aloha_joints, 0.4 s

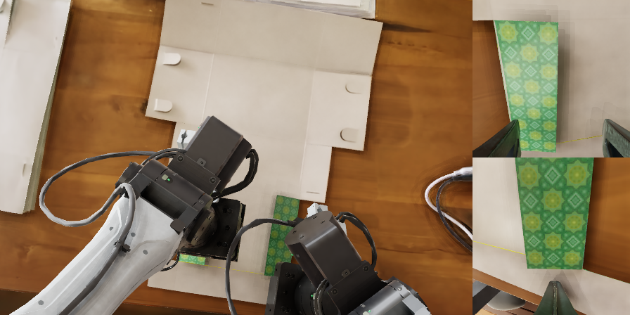R joints 39 78 31 -23 -19 48, 164 -29 17, 5 45 -89, -10 -89 -45, 0. L joints -31 96 57 -49 9 -26, 230 61 35, -5 -16 -99, -9 -98 16, 57. Camera 153 21 951, 19 1 -98, 5 -100 0
[-0.541, 1.667, 0.991, -0.850, 0.157, -0.447, 0.58, 0.675, 1.360, 0.533, -0.399, -0.331, 0.842, 0.00]

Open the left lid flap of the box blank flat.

[-0.603, 1.713, 1.051, -0.938, -0.038, -0.503, 0.60, 0.673, 1.371, 0.513, -0.410, -0.315, 0.835, 0.00]
